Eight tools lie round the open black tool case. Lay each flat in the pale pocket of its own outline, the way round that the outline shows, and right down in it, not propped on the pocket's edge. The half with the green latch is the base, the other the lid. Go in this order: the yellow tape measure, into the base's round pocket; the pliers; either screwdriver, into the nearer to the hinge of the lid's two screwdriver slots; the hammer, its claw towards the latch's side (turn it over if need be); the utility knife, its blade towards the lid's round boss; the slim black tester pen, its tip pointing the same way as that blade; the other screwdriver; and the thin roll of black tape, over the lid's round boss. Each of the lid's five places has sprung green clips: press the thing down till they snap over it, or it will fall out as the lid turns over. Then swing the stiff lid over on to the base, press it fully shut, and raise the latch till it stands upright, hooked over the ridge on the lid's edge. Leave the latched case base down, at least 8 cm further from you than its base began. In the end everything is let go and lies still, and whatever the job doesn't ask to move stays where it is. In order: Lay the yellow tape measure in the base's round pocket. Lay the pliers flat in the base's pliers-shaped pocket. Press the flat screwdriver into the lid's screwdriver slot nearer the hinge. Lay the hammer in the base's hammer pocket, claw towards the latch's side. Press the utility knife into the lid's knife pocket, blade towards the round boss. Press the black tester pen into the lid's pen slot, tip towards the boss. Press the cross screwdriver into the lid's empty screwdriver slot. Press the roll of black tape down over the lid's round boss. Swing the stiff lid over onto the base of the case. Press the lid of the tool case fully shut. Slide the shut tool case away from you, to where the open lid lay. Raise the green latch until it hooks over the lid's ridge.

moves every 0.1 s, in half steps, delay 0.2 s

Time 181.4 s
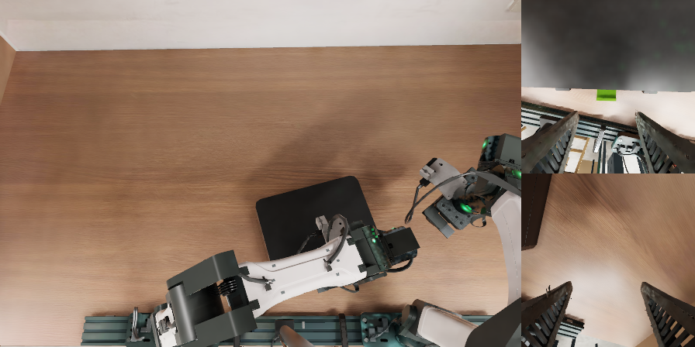C569 R597694304506598517575484564094 L537702270499600500596501528075

L496512498500500502500
L490526497498500504500
L486552496497502506500
L478574495497502508500
L481572504497506506500
L488558515500508504500
L494534538500508500500
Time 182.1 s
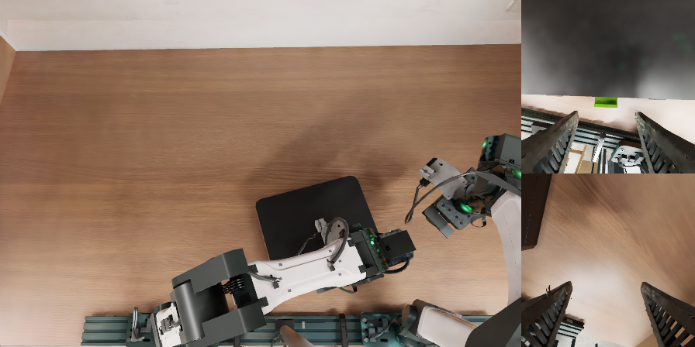C569 R597694304506598517575484564094 L537709269498600500596502528075

L489524557500506500500
L483516577
L488508589
L483508617510506501500
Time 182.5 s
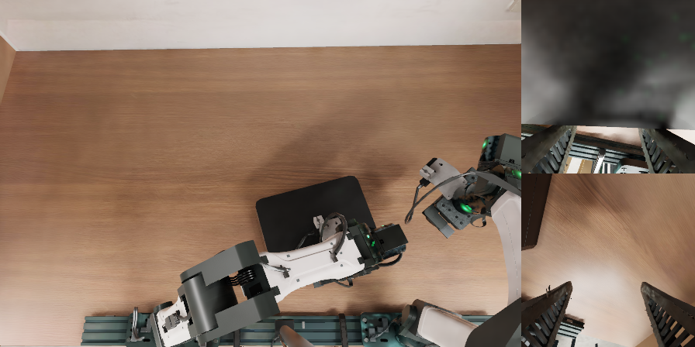C569 R597694304506598517575484564094 L537714272498600496597502526075

L476510640518506504500
L468512651523506507500
L462516653525506511500
L459520650525506513500
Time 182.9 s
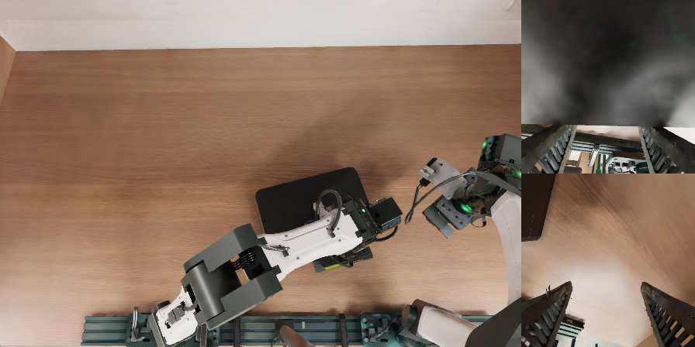C569 R597694304506598517575484564094 L539712280503599488596500527076

L457520650525506513500
L452522652525506513500
L452522656525506513500
L443520646524504515500
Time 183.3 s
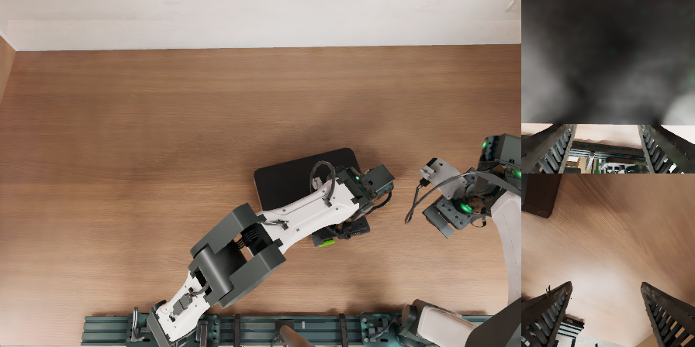C569 R597694304506598517575484564094 L539712293505599488596499527076

L436518638524502515500
L429510611528502517500
L425504588530500522500
L428492562539496525500
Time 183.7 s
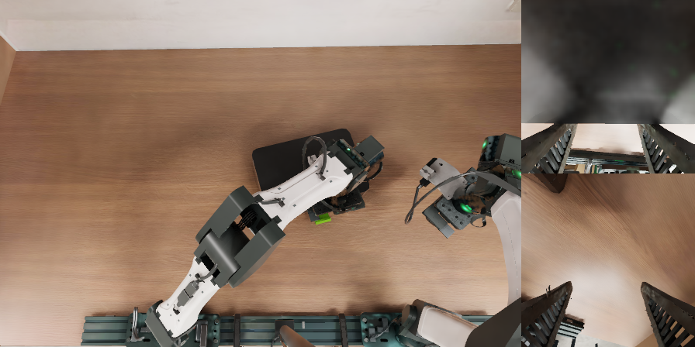C569 R597694304506598517575484564094 L537712306506599490596497527076

L430480546547494528500
L436474529557492531487
L450468514561492531487
L465468506563492527471
